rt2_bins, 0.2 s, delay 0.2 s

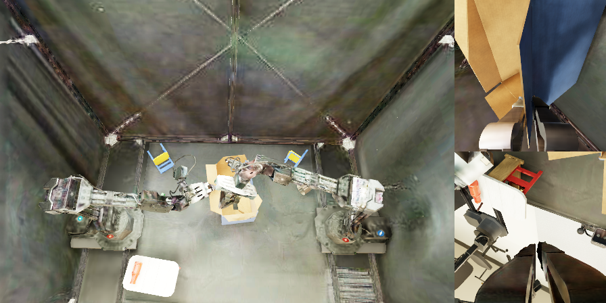R 22 34 303, -39 51 -77, -6 -84 -53, 0. L 124 71 185, 52 -64 -57, -7 64 -77, 2. Camera -234 23 1239, 44 -1 -90, 2 -100 1

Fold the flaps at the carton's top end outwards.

0 139 125 123 115 124 121 255 128 127 129 127 128 128 255
